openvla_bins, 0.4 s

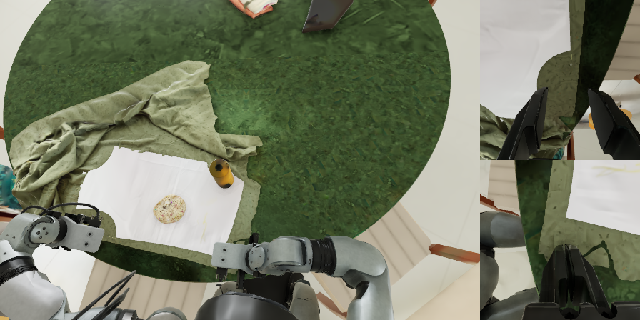R -13 250 643, -44 35 83, 13 -89 44, 0. L -372 180 641, 11 30 95, -23 93 -27, 40. Camera 712, -9 -36 -93

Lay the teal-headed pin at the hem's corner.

127 128 131 127 129 127 0 128 128 128 128 128 128 126
